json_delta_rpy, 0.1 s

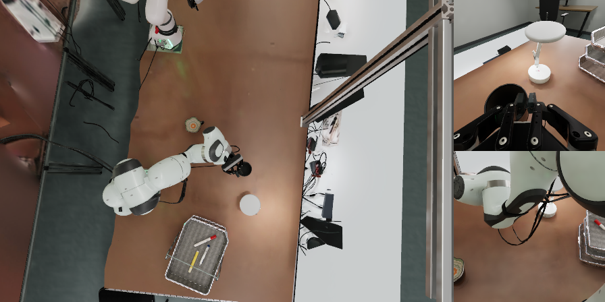R 567 142 149, 52 -58 -62, -74 -67 0, 6. Camera 498 129 1531, -1 10 -100, 99 11 0

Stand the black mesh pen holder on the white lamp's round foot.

{"arm": {"position": {"x": -2.7, "y": -14.3, "z": 0.3}, "rotation": {"roll": 0.0, "pitch": 0.0, "yaw": -2.5}, "grip": 0.01}}
